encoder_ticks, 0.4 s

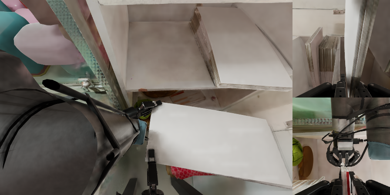R joints 146 -41 131 -91 147 -90, 336 84 -36, 100 -2 1, -1 0 100, 13. L joints 76 -40 116 -77 -216 90, 539 35 -36, 38 -92 0, 0 0 -100, 13. Camera 346 110 410, 46 -4 -89, -5 -100 2
3707,1580,3543,1018,3722,1026,13,2914,1597,3372,1173,-411,3071,13

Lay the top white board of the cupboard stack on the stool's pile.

3704,1641,3520,981,3722,1026,0,2915,1646,3354,1140,-409,3070,0
